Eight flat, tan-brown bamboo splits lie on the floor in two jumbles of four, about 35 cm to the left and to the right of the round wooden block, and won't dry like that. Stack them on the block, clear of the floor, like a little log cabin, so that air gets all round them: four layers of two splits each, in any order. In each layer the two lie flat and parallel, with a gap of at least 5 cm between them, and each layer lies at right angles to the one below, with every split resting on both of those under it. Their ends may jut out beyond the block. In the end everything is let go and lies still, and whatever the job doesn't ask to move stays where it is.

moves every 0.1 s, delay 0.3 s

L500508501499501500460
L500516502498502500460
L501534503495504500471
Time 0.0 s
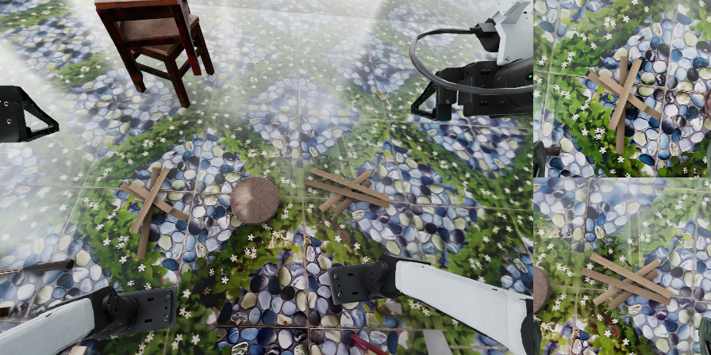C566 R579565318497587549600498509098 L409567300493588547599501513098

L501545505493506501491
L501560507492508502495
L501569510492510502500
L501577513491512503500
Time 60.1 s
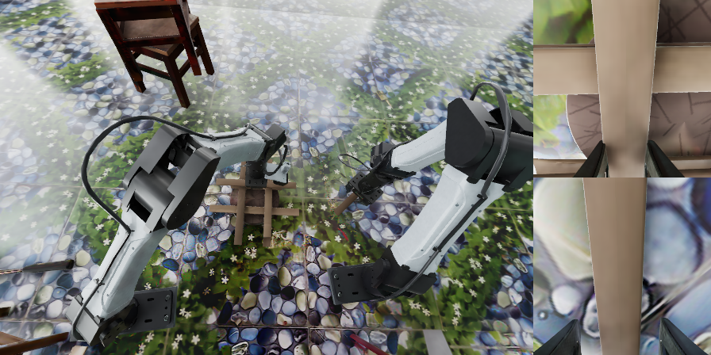C566 R591680316499600500565500424049 L499665321501600500499500400024

R500500498
R500500498500500501460 L500500499500500500526
R499500498500500501460 L500500499500500500526
R499500498500500500470 L500500500500500500522
R499500499500500500477
R499500499500500500477
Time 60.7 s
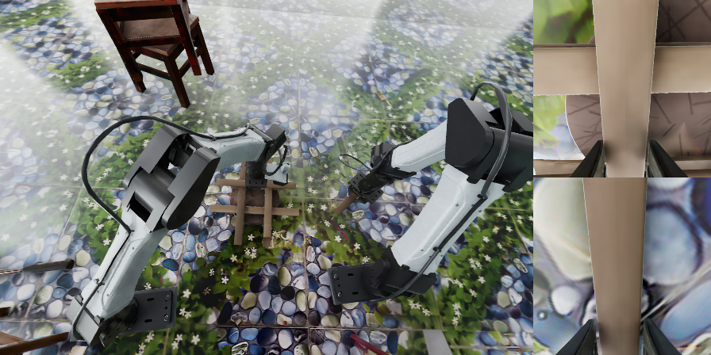C566 R591680316499600500566501425024 L499666321500600500499500400048

R499500499500500500477
R499493499 L501494501
R499486499 L501489501
R499470499 L498477500
R500455501 L496466500
R491439503502483500490 L483456498
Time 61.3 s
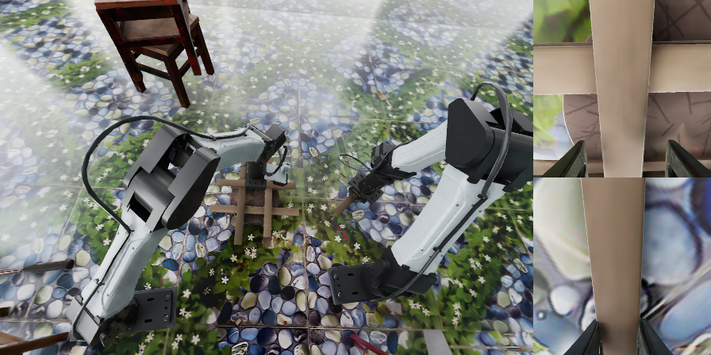C566 R591680315499600499566500425024 L498666321500600499499499400049

R481432499501468500490 L472446497503499498500
R460443490498455500490 L458446496503498498500
R442457482496449500490 L452452497503498498500
R431476476495447499490 L450463497503499498500
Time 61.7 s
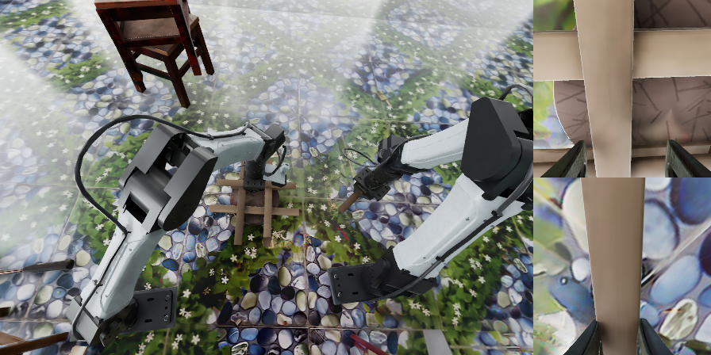C566 R590665317499600503573503431024 L495660318499600497498497400049

R431487475495448499490 L450471494
R432492480498449499490 L451474495503501498500
R433492485500450500490 L452474497504501498500
R432492488501450500490 L452474498505501498500
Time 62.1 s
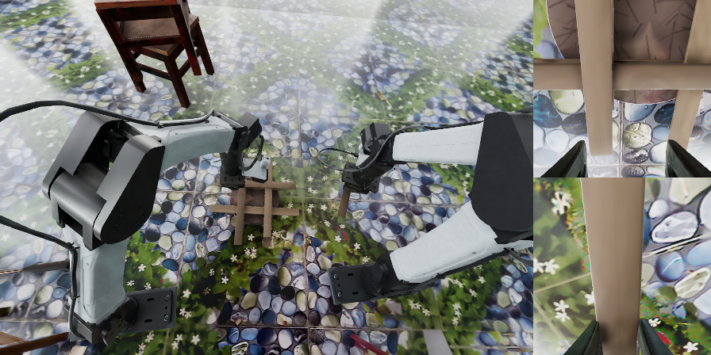C566 R569655312499600500598501480024 L477650315499600497502497400049

R432491489502451500490 L451475497505501498500
R430491492502451501490 L450477496505501498500
R429493494502451501490 L449479496505501498500
R430496492501451500490 L449480496504502499500
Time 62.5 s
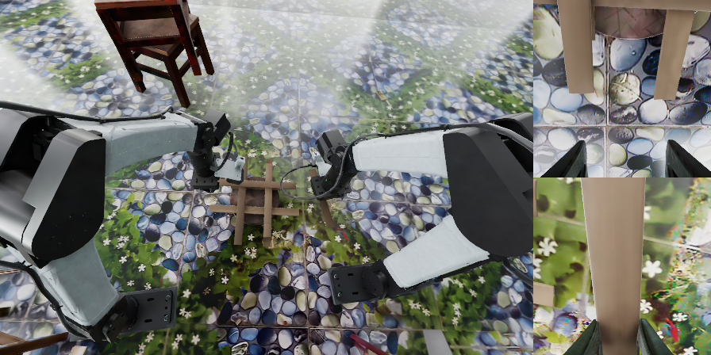C566 R546655305500600498594501535024 L461646311499600496504496400049

R431497490501450499490 L450481495504502499500
R431500490501450499490 L450482494504502499500
R431502490500449499490 L448483491503503499500
R442507491500455499490 L455484493503503500500
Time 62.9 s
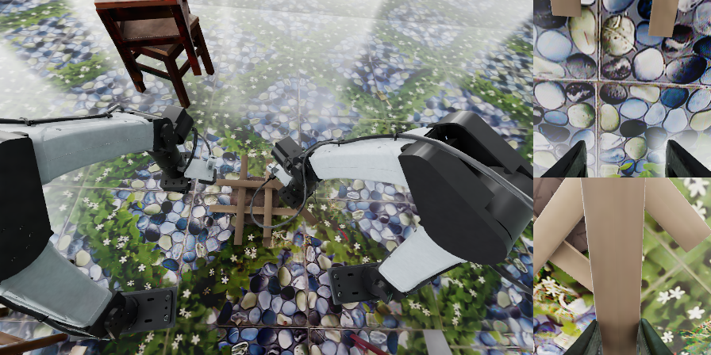C566 R523655302499600499563501577024 L443642309500600497507497400049

R454511492500461499490 L463486494503503500500
R474512495500472499490 L476488494502504500500
R486511498500479499490 L483489494502504500500
R493505501501488500490 L491490496502503500500
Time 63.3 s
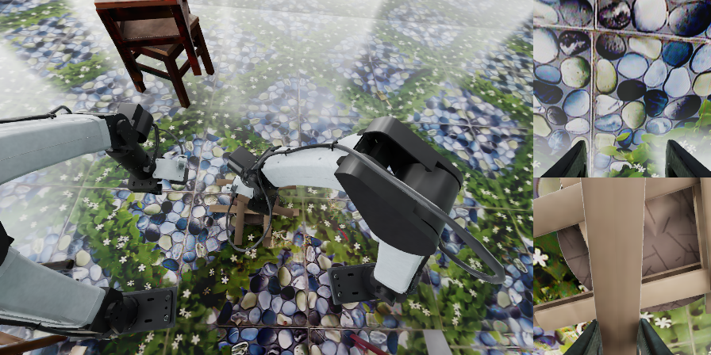C566 R502658299499600499520501598024 L428640307501600499508499400049

R492499504502493501490 L495490496
R491496505502496502490 L498490498
R492496505502497501490 L498490498
R492496505502498501490 L498490498
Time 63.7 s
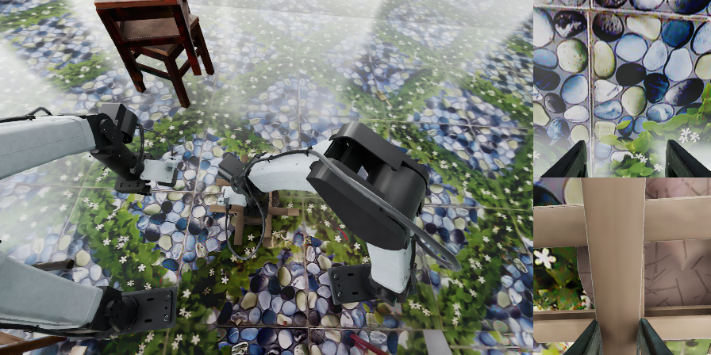C566 R500662297501600497505503600024 L424640306501600499506499400049

R492496504 L498490498
R494497503 L498492498
R498499500 L499496497
L500500497
